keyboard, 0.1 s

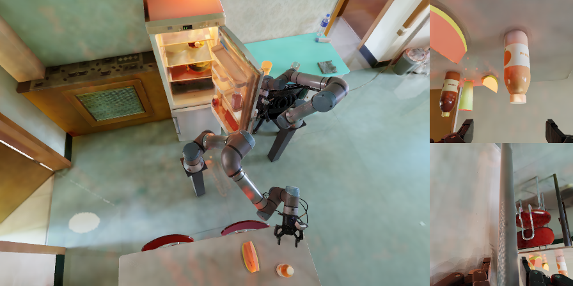R 291 1400 951, -33 50 -80, 92 0 -39, 40. L 397 1355 81, -12 38 -92, 99 0 -13, 88. Camera 1579, 0 88 47, 100 0 0

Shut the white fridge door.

R> a2 L> a5 r3 w1
